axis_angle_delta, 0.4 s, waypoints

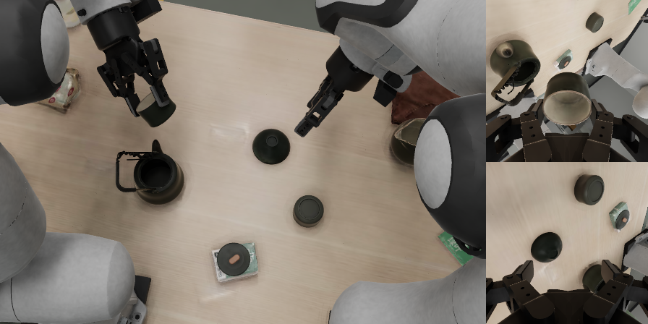R 372 -69 129, -43 42 -80, -82 19 54, 85. L 324 199 197, -70 -53 -47, 11 -74 66, 54. Camera -57 -27 1050, 33 6 -94, 17 -99 0

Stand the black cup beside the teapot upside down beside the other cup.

right position: -0.6 -0.3 2.8; rotation: 0.87 -0.46 0.17 15.8; gripper: 8.5
left position: 1.9 -5.8 0.9; rotation: -0.99 -0.14 0.00 15.6; gripper: 1.4
